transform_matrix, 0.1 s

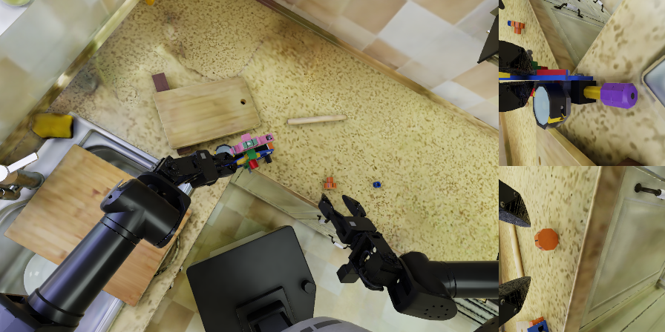R 289 -281 69, 68 -21 -70, 40 91 12, 67. L 483 -29 83, 3 -70 -71, 100 3 1, 6. Camera 363 79 799, 13 -20 -97, -36 -92 14
right matrix: -0.615 0.400 0.680 0.289 0.364 0.909 -0.205 -0.281 -0.700 0.121 -0.704 0.069; gripper: 0.067
left matrix: -0.012 1.000 0.025 0.483 0.712 0.026 -0.702 -0.029 -0.703 0.010 -0.712 0.083; gripper: 0.006

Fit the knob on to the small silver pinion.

right matrix: -0.625 0.393 0.674 0.286 0.338 0.915 -0.221 -0.285 -0.704 0.090 -0.705 0.067; gripper: 0.068
left matrix: -0.012 1.000 0.026 0.483 0.712 0.026 -0.702 -0.029 -0.702 0.010 -0.712 0.083; gripper: 0.000
